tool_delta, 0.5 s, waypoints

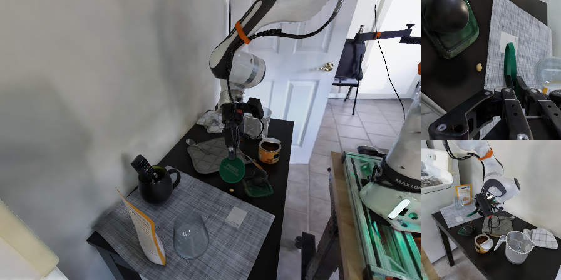R 60 415 535, -4 70 -71, -33 -68 -65, 5. Camera 530, -2 55 84, 100 3 0

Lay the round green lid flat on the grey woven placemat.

R504557582470496474495
